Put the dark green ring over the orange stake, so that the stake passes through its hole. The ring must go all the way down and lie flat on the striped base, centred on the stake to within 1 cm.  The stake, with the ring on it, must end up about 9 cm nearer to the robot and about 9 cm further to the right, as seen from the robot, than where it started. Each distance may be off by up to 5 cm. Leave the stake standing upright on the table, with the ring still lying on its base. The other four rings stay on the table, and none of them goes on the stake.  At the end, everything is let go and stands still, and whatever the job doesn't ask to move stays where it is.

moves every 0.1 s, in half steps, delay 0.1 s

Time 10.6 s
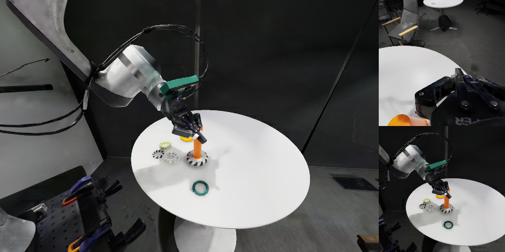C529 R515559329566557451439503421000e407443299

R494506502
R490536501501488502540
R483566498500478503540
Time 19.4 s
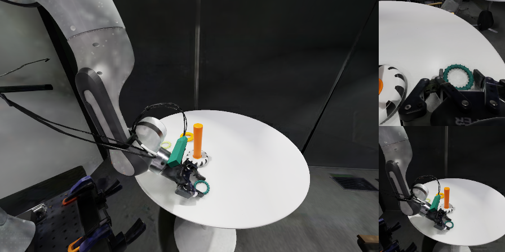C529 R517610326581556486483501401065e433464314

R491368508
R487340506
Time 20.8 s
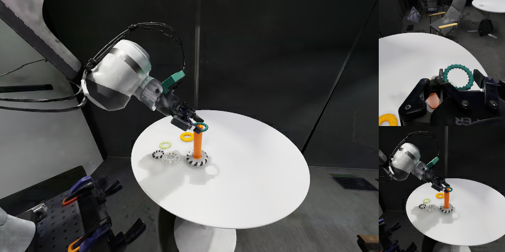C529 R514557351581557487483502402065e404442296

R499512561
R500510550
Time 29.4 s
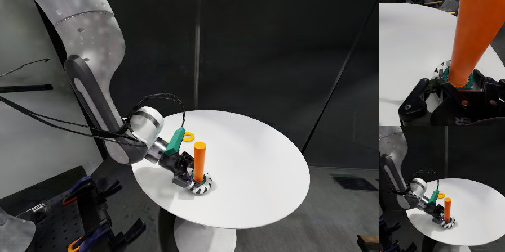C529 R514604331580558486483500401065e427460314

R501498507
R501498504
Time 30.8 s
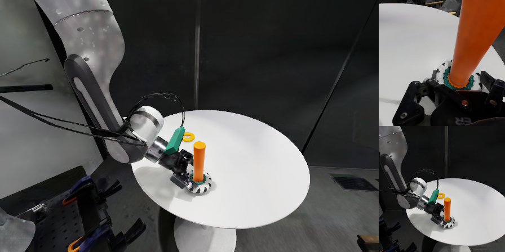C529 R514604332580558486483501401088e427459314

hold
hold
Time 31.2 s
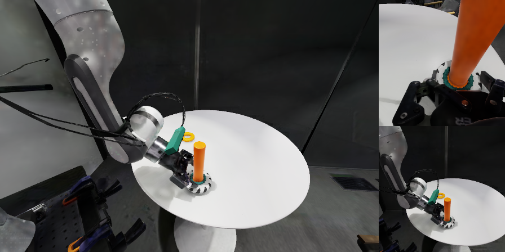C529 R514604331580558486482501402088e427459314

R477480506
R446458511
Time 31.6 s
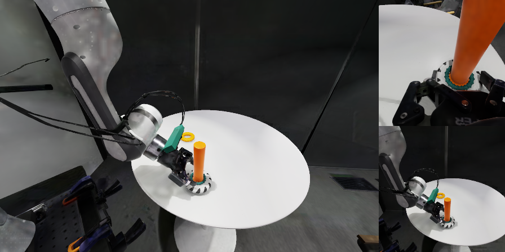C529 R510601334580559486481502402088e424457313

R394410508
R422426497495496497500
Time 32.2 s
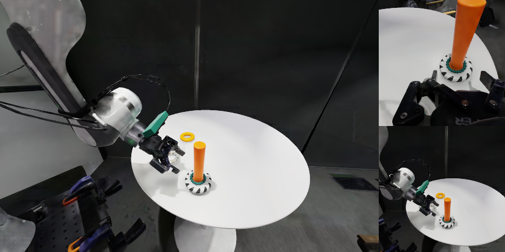C529 R497591337579560487482503402088e413448306

R497494484495500497500
R497494487495500497500
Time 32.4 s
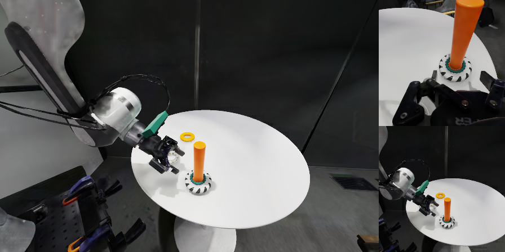C529 R497591336579560487482502402088e413448306

R497494487495500497500
R497494487495500497500
R497494487495498497500
R497494487495498497500
R498494488495498497500
R499494490495498497500
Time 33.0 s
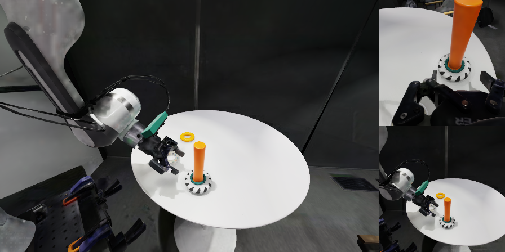C529 R497591336579560487482502402088e413448306

R499492493
R499492493
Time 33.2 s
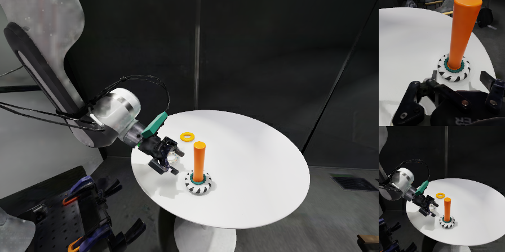C529 R497591336579559487482502402088e413448306

R499494493
R499494493
R499494493
R499494493
R499494493
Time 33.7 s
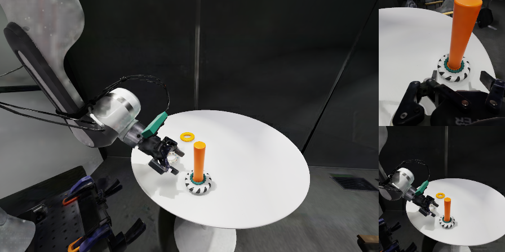C529 R497591335579559487482501402088e413448306

R499494496
R499494498
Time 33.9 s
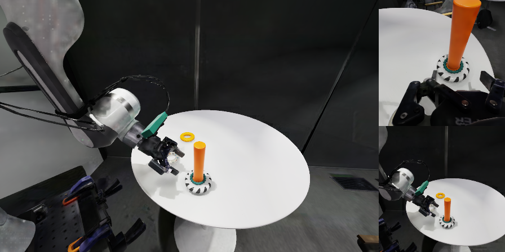C529 R497591335580559486483500402088e412448306

R498496501
hold
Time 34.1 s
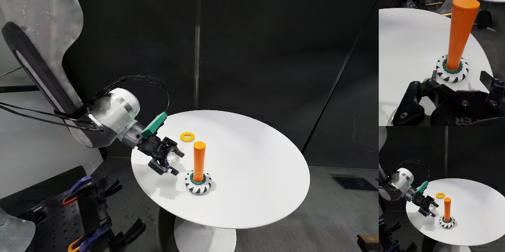C529 R497590334580558486483500402088e412447306

hold
hold
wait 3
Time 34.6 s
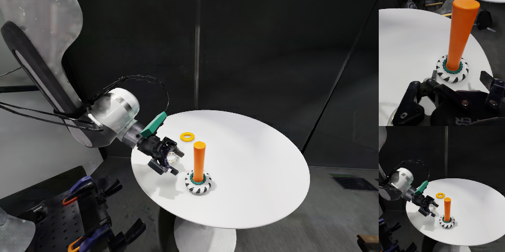C529 R497590335580558486483500401088e412447306

hold
hold
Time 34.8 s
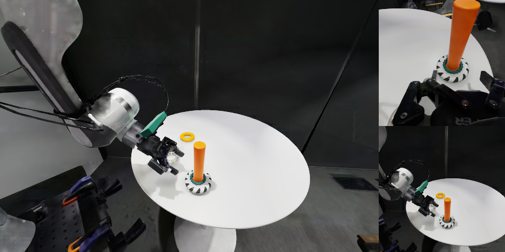C529 R496590335580558486483500401088e412447306

hold
hold
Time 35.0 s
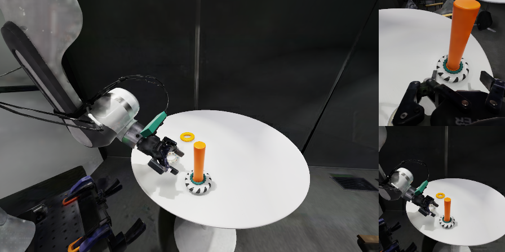C529 R496590335580558486483500401088e412447306

hold
hold
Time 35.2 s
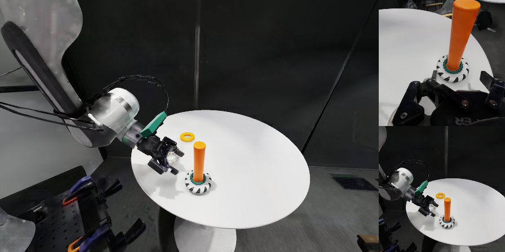C529 R496590335580558486483500401088e412447306

hold
hold
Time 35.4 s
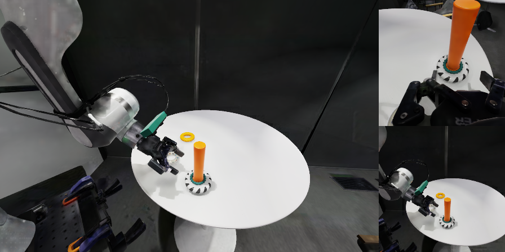C529 R496590335580558486483500401088e412447306

done
